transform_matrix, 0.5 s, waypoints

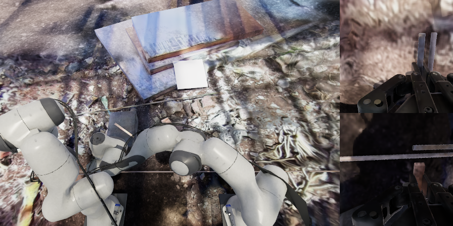R 246 419 62, -2 22 -98, -1 98 22, 13. L 200 612 17, -11 0 -99, 99 1 -11, 9. Camera -151 -15 1181, 57 3 -82, 1 -100 -2
right matrix: -1.000 -0.011 -0.017 0.246 -0.015 0.976 0.217 0.419 0.014 0.218 -0.976 0.062; gripper: 0.013
left matrix: -0.011 0.994 -0.110 0.200 1.000 0.011 -0.002 0.612 0.000 -0.110 -0.994 0.017; gripper: 0.009

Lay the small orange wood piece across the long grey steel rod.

right matrix: -1.000 -0.020 -0.022 0.237 -0.024 0.975 0.221 0.425 0.017 0.221 -0.975 0.017; gripper: 0.000
left matrix: -0.007 0.994 -0.110 0.201 1.000 0.007 -0.001 0.611 0.000 -0.110 -0.994 0.017; gripper: 0.000
